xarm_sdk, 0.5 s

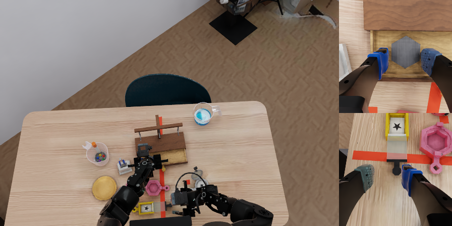R 163 -42 73, -4 71 -71, 100 4 -1, 37. L 371 58 26, 47 4 -88, 9 -100 0, 44. Camera -29 -26 1299, 44 -2 -90, -6 -100 -1
right.set_servo_cartesian([162.5, -42.3, 72.7, -179.1, -45.1, 91.7])
right.set_gripper_position(329)
left.set_servo_cartesian([371.3, 57.9, 26.1, -179.9, -28.4, 4.9])
left.set_gripper_position(389)

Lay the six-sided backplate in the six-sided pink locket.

right.set_servo_cartesian([162.5, -42.3, 72.7, -179.2, -45.1, 91.8])
right.set_gripper_position(321)
left.set_servo_cartesian([374.5, 57.5, 20.2, -179.9, -28.1, 4.5])
left.set_gripper_position(345)
